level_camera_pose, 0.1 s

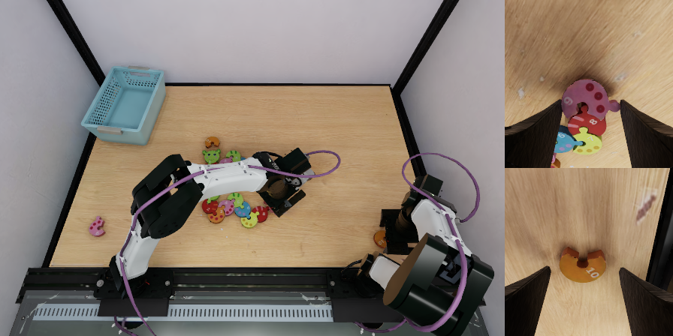R 391 822 245, 25 97 -3, -11 0 -99, 75. L 69 819 350, 25 95 19, 59 0 -81, 62. Camera 849, 0 86 50, 100 0 0
R598706311525597497489500401075 L517705337525595519559500419062

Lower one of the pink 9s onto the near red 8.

R598708312525597498489501401075 L517705336526595519558500418048
